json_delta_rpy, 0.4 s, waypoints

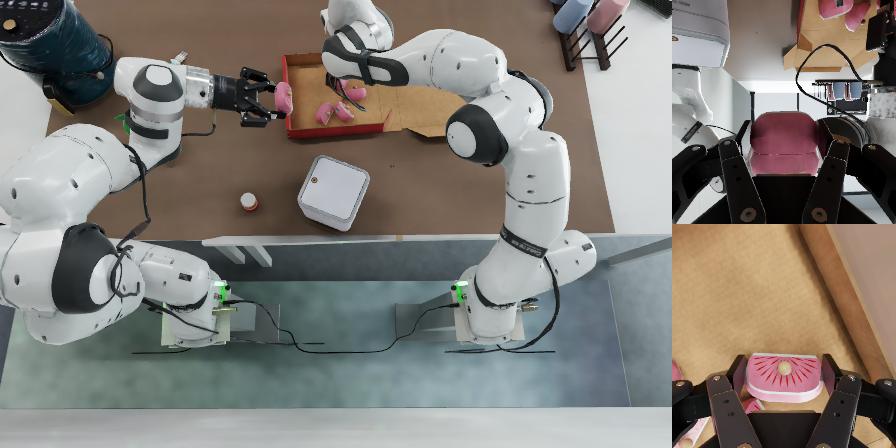R 619 4 19, 3 8 -100, 91 -41 -1, 67. L 392 137 246, 6 -91 -40, 100 6 1, 64. Camera -156 16 1131, 27 0 -96, -1 -100 0

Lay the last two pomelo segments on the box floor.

{"right": {"position": {"x": -1.7, "y": -1.3, "z": 15.4}, "rotation": {"roll": 0.0, "pitch": 0.0, "yaw": -0.5}, "grip": 0.93}, "left": {"grip": 0.28}}
